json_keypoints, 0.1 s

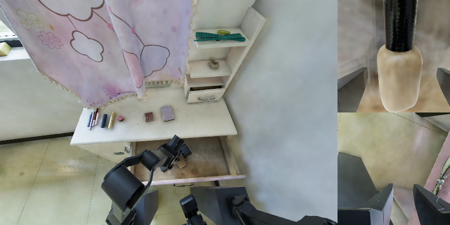R -4 -40 -53, 37 13 -92, 86 32 40, 21. L 224 -19 -94, 7 -38 -92, 41 -83 37, 70. Camera 95 50 640, 53 -3 -85, -7 -100 0
{"right": {"points": [-49.0, -55.6, 57.2, -21.8, -46.8, -61.1, 13.6, -33.4, -44.8]}, "left": {"points": [215.8, 26.5, 16.9, 242.6, -56.5, -76.9, 205.5, 18.1, -110.5]}}

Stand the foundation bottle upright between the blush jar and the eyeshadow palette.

{"right": {"points": [-49.0, -55.6, 57.3, -22.0, -46.9, -61.2, 13.6, -33.4, -44.8]}, "left": {"points": [215.9, 24.5, 8.6, 241.0, -53.9, -87.1, 208.7, 11.3, -116.8]}}
